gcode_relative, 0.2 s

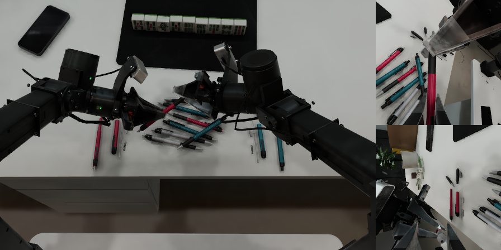R 346 9 154, 27 86 -43, -6 -43 -90, 33. L 315 61 128, -1 -91 -42, -78 -26 57, 10. Camera 0 1 850, 37 0 -93, 0 -100 0

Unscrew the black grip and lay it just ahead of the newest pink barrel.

T1 G91 G1 X-3.7 Y3.4 Z1.6 A-2.4 B0.7 C6.7 S33.5
T2 G91 G1 X-0.3 Y4.7 Z-1.9 A-0.9 B-7.2 C-2.1 S0.0
